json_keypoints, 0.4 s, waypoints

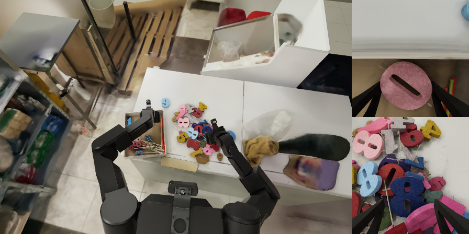R 482 -158 72, 58 32 -75, 48 -88 0, 73. L 560 217 21, 27 4 -96, 17 -99 0, 73. Camera 6 22 1140, 46 3 -89, 8 -100 1
{"right": {"points": [412.8, -195.6, 162.2, 460.2, -117.0, 72.1, 504.5, -198.4, 72.1]}, "left": {"points": [528.3, 212.1, 136.1, 567.9, 171.5, 20.6, 552.3, 263.1, 20.4]}}

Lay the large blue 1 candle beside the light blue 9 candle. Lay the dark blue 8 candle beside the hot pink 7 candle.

{"right": {"points": [412.8, -195.6, 162.4, 460.3, -117.2, 72.3, 504.4, -198.1, 72.2]}, "left": {"points": [526.4, 210.2, 156.4, 566.4, 163.5, 40.7, 549.2, 267.2, 40.7]}}
